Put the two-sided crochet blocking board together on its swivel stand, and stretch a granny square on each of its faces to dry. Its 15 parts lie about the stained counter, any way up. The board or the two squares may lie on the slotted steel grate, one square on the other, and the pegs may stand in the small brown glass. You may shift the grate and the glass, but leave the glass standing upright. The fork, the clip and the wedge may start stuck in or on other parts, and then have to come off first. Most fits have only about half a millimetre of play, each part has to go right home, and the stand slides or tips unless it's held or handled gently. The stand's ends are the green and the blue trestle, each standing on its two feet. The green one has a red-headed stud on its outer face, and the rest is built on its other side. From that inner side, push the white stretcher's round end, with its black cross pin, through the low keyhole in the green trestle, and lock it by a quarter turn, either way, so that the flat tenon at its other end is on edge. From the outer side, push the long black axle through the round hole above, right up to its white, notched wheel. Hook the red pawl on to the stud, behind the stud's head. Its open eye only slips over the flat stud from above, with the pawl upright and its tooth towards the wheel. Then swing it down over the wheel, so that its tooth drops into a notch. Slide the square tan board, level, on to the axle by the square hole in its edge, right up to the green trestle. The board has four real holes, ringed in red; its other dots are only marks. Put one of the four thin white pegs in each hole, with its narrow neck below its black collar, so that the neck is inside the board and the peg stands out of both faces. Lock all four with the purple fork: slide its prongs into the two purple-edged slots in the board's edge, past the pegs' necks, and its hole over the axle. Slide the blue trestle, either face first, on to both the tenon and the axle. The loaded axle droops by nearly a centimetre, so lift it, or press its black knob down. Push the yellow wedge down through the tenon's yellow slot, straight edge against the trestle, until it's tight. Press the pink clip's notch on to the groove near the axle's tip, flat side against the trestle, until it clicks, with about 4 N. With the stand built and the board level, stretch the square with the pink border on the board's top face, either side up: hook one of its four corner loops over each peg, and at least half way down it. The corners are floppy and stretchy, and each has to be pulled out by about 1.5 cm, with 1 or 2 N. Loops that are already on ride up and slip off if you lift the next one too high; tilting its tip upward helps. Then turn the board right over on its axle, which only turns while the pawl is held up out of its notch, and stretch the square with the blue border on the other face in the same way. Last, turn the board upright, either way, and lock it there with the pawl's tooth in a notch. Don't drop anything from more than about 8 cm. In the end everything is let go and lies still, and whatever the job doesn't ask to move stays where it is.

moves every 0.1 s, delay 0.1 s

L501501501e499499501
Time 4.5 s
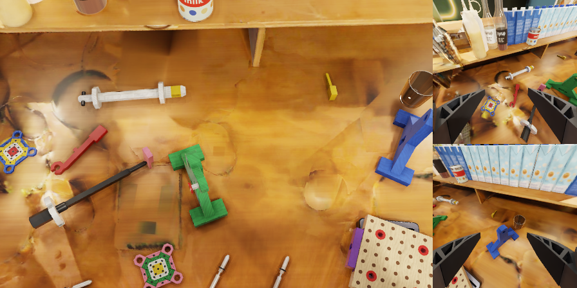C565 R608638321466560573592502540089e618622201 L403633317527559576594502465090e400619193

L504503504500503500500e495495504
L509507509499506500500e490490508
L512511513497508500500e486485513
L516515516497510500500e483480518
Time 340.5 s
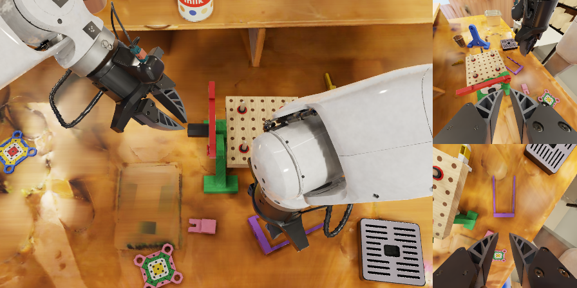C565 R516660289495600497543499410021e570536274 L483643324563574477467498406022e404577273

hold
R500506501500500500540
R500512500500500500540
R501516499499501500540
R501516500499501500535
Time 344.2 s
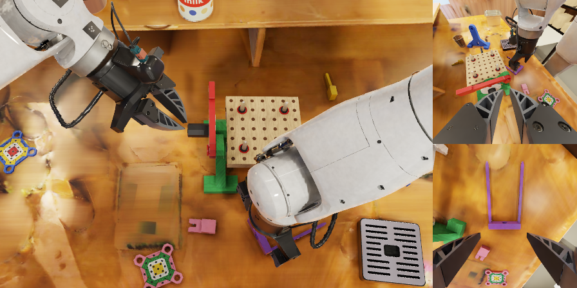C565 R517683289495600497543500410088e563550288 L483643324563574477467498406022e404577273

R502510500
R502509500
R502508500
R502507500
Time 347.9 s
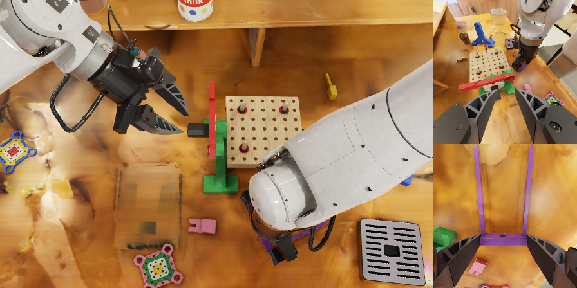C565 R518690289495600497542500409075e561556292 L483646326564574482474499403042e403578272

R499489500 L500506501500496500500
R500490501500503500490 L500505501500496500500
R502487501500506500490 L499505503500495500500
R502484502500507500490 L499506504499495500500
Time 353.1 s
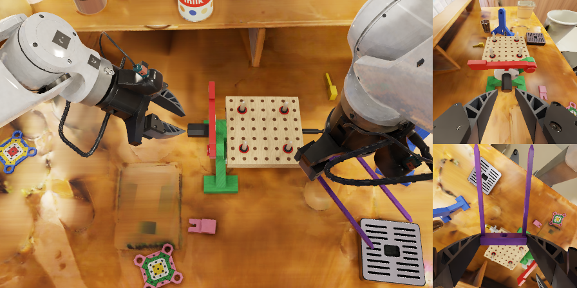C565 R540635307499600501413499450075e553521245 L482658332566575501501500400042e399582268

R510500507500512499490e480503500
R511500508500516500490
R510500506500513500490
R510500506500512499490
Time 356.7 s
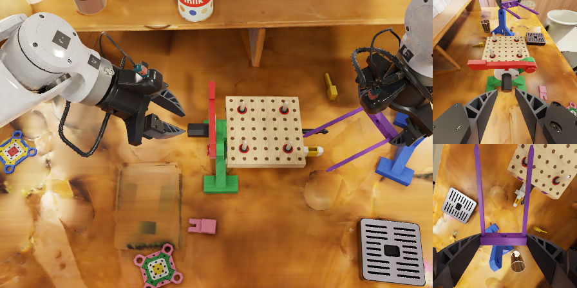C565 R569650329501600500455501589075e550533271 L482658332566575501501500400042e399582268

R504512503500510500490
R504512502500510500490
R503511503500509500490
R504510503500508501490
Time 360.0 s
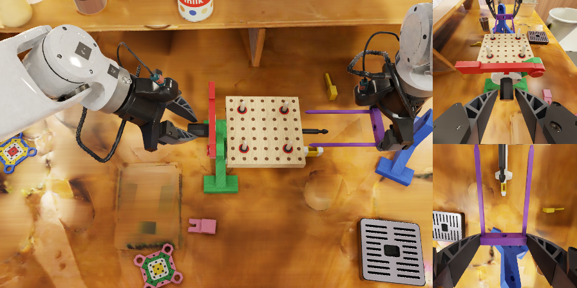C565 R574665333501600499499501600075e555542282 L487663332566575501501500400042e401584271

L504504500
L504505500
L504504501
L504504501
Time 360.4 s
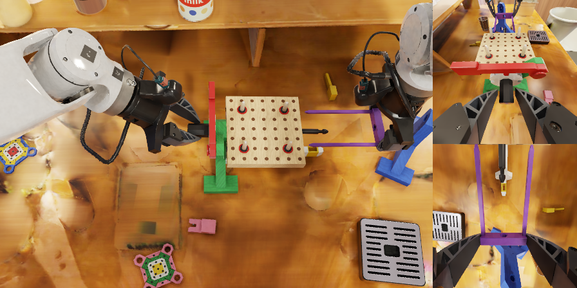C565 R574665333501600499499501600075e555542282 L489665332566575501501500400042e402584272

L503503500
L501502500
hold
hold
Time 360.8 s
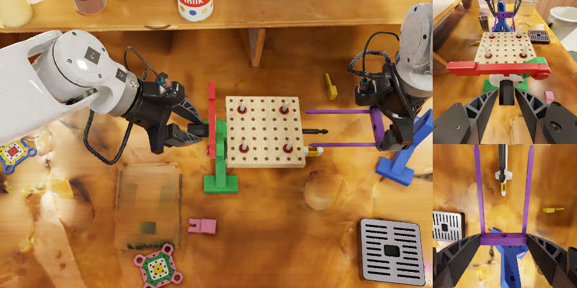C565 R574665333501600499499501600075e555542282 L489665332566575501501500400042e402585273

hold
L500500501500500500460
L500500501500500500460
L500500500500500500472
L501500500500500500477
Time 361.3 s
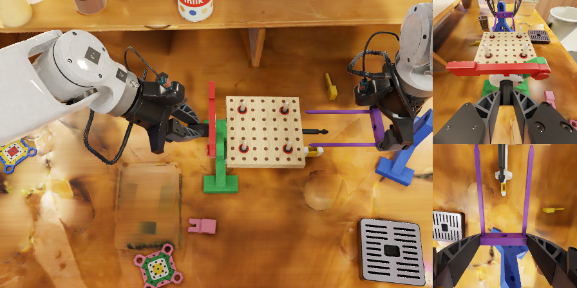C565 R574665333501600499499501600075e555542282 L489666332566575501501500400024e403585273

L501500500500500500477
L500500500500500500477
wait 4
L500501500500499497490
L500502500500499495490
L500502500499499497490
hold
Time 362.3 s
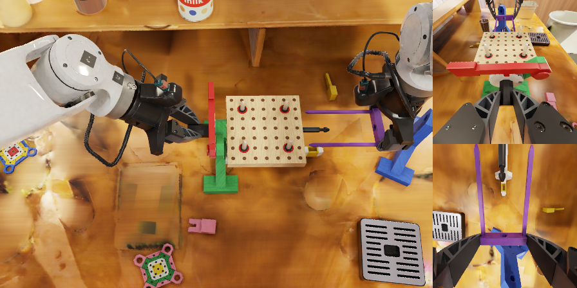C565 R574665333501600499499501600075e555542282 L490666332569572501502500400024e402586272

hold
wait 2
R498500500501500501490
R497500499
R496501498501499500490
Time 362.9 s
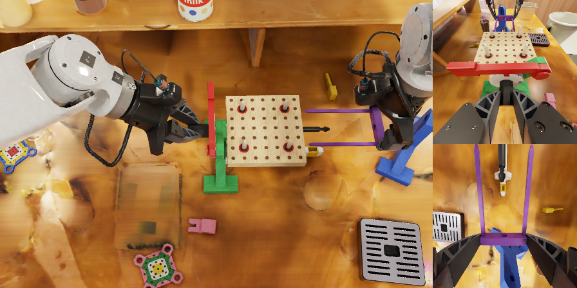C565 R574664333501600500499500600075e555542282 L490666332569572501502499400024e402586272

R495501498
R496500498
hold
hold
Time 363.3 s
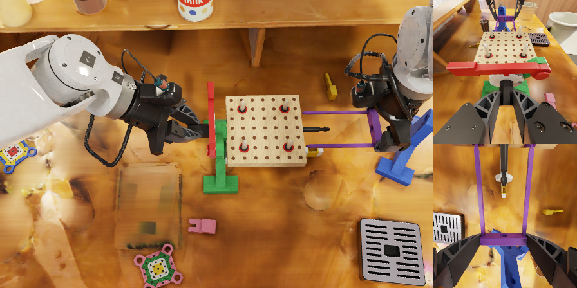C565 R573665333501600501498499600075e554542281 L490666332569572501502499400024e402586272

hold
R498501499
R496500500
R495500500
R495500500
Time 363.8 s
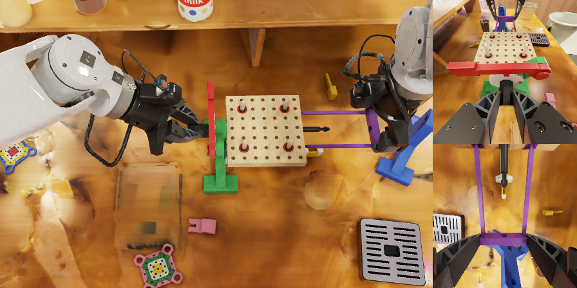C565 R572665333501600501498499600075e554542281 L490666332569572501502499400024e402586272

R496500499
R496500499
R495500499
R495500500
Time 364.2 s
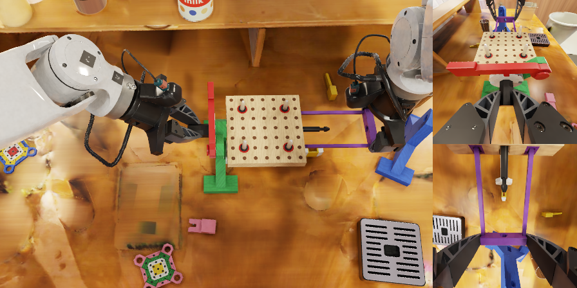C565 R571665333501600501498499600075e553542281 L490666332569572501502499400024e402586272

R496500500
R498500500
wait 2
R497500500
R495500500
R493500500
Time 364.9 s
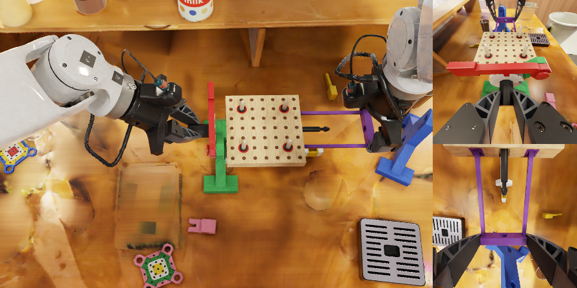C565 R569665333501600501498499600075e553542281 L490666332569572501502499400024e402586272

R495500500
R495500500
R495500499
R495500499
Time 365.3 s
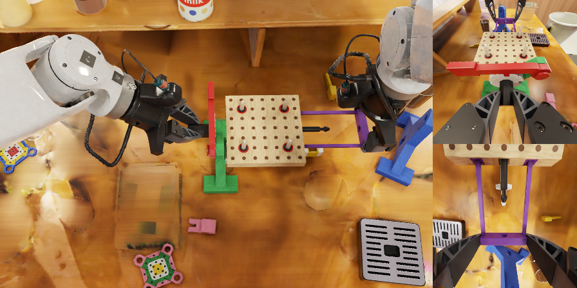C565 R567665333501600501498499600075e552541281 L490666332569572501502499400024e402586272

R496500500
R495500500
R496500500
R496500500
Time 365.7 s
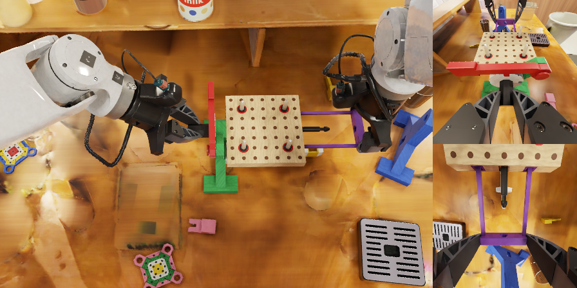C565 R565665333501600501498499600075e551541281 L490666332569572501502499400024e402586272

R496500500
R495500499
R495500499
R496500500
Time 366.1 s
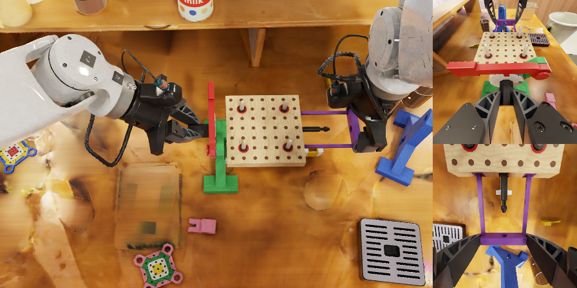C565 R563665333501600501498499600075e550541280 L490666332569572501502499400024e402586272

R496500500
R496500500
R495500500
R495500500
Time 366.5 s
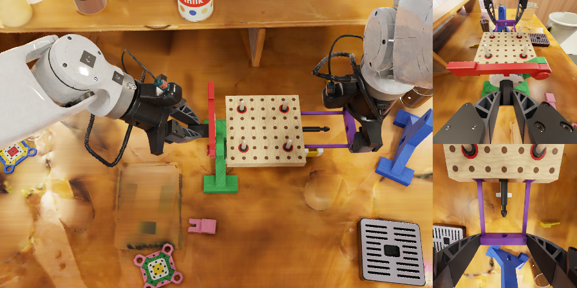C565 R561665333501600501498499600075e549541280 L490666332569572501502499400024e402586272

R495500500
R496500500
R496499500
R495499500
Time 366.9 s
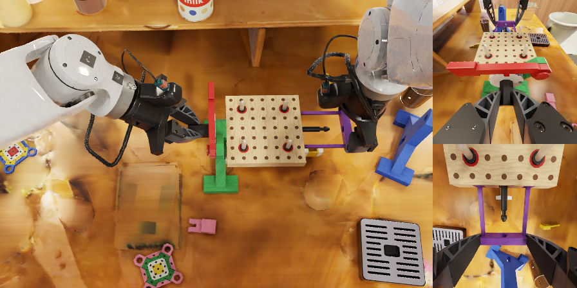C565 R559665333501600501498499600075e548541280 L490666332569572501502499400024e402586272

R495500500e503498499
R495500500e504498499
R495500500
R495500500
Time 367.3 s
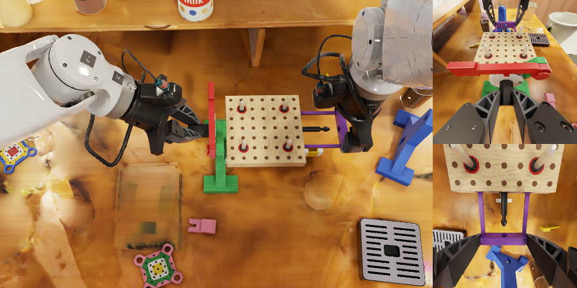C565 R557665333501600501498499600075e549541280 L490666332569572501502499400024e402586272

R495500500
R496500500
R496500500
R495500500
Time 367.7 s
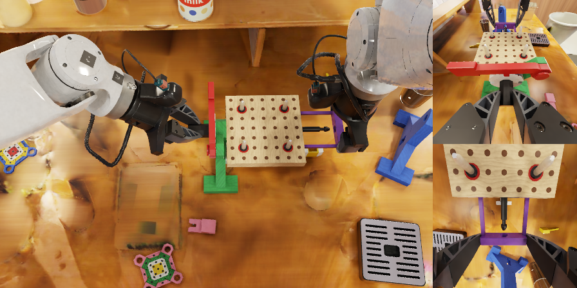C565 R556665333501600501498499600075e548541280 L490666332569572501502499400024e402586272

R495500500
R495500500
R495500500
R495500500e504498499
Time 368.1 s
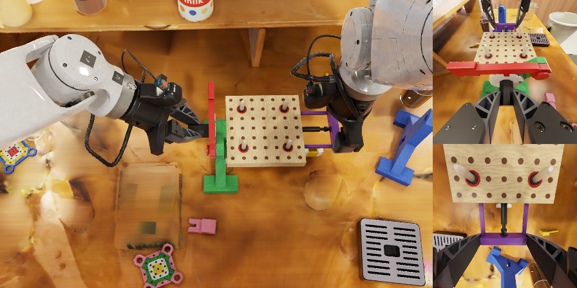C565 R554665333501600501498499600075e547541280 L490666332569572501502499400024e402586272

R496500500e505498500
R495500500
R496500500
R495500500
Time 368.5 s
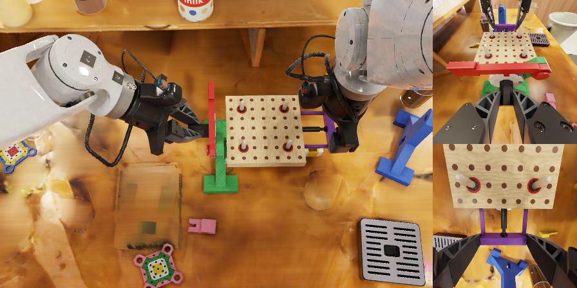C565 R552665333501600501498499600075e548541280 L490666332569572501502499400024e402586272

R495500500
R495500500
R495500500
R495500500
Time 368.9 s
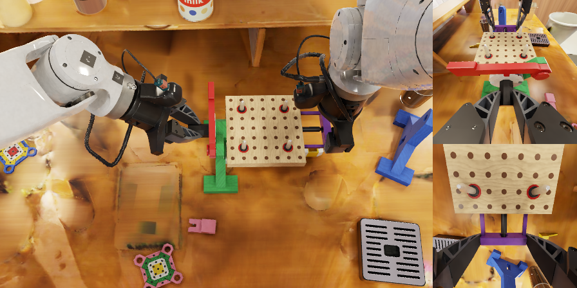C565 R550665333501600501498499600075e547541279 L490666332569572501502499400024e402586272

R496500500
R496500500e505499500
R495500500e505499500
R495500500
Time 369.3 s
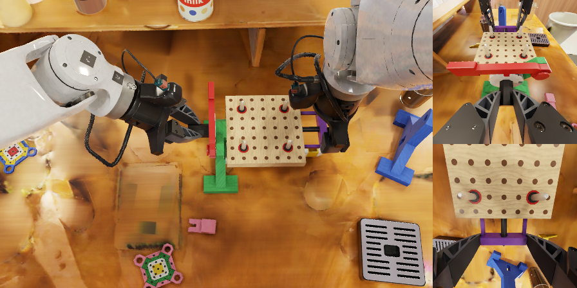C565 R548665333501600501498499600075e547541279 L490666332569572501502499400024e402586272

R495500500
R495500500
R495500500
R495500500
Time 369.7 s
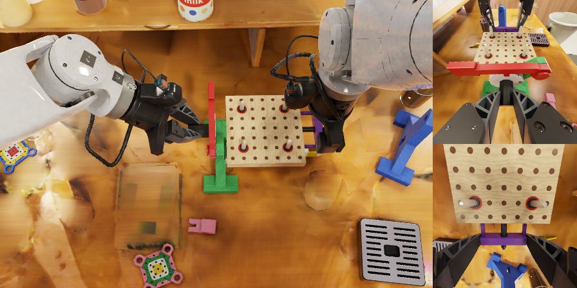C565 R546665333501600501498499600075e547541279 L490666332569572501502499400024e402586272

R495500500
R494500500
R494500500
R494500500e504499501
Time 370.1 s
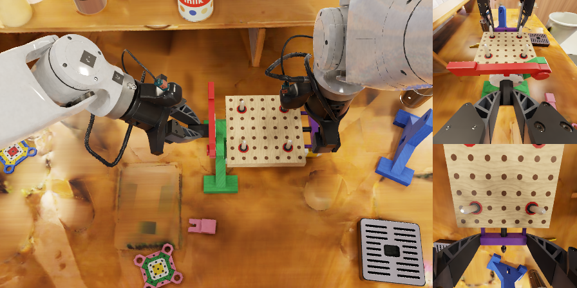C565 R544665333501600501498499600075e547541279 L490666332569572501502499400024e402586272

R495500500e505499501
R495500500
R495500500
R494501500
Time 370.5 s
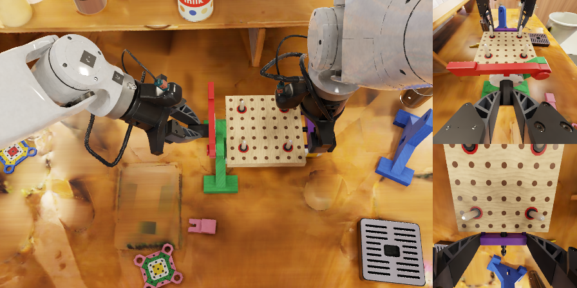C565 R543665333501600501498499600075e547541280 L490666332569572501502499400024e402586272

R494501500
R495500500
R497500500
R497501500
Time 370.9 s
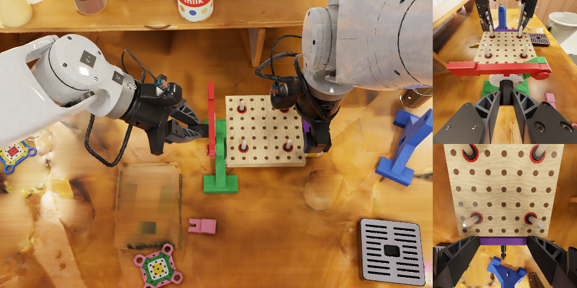C565 R541665333501600501498499600075e547541280 L490666332569572501502499400024e402586272

R496501500
R496500500e505500501
R496500500e505500501
R496501500
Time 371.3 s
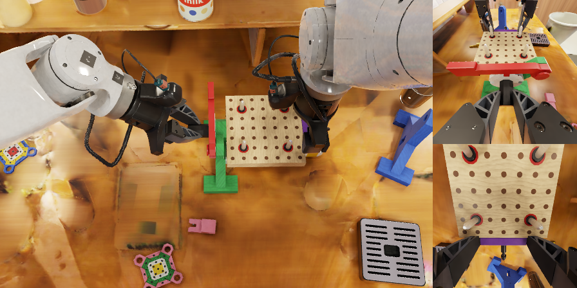C565 R540664333502600501498499600075e547541280 L490666332569572501502499400024e402586272

R496501500
R496501500
R496501500
R496501500
R496501500
R496500500
R496500500
R496501500501500501515
R496501500500500501515
